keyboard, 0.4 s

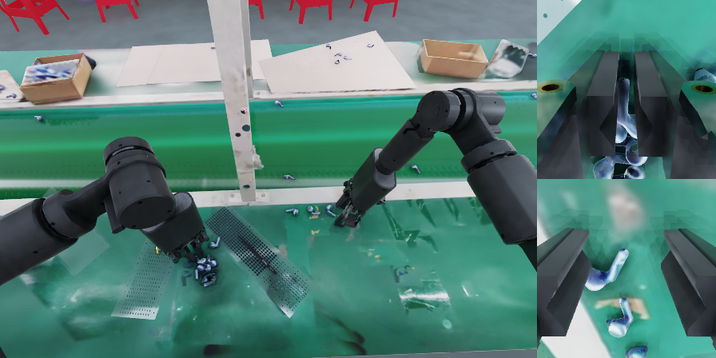R 177 587 314, -19 98 4, -21 0 -98, 38. L -177 595 216, 0 100 0, 77 0 64, 8. Base. Camera 613, -1 81 58, 100 1 0

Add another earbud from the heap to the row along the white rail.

R> r24 L> a1 r13 x6
